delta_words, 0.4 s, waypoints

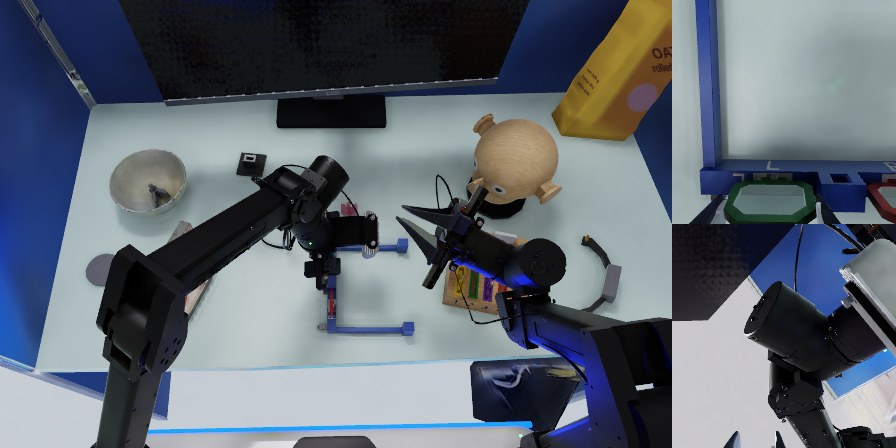R 103 628 343, -89 -15 42, -40 69 -60, 17. L -6 808 355, 28 96 0, 1 0 -100, 45. Camera 864, 0 89 46, 100 0 0

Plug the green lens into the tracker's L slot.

R right 0 open 1 L left 1 down 2 near 1 tipaway 0 open 15
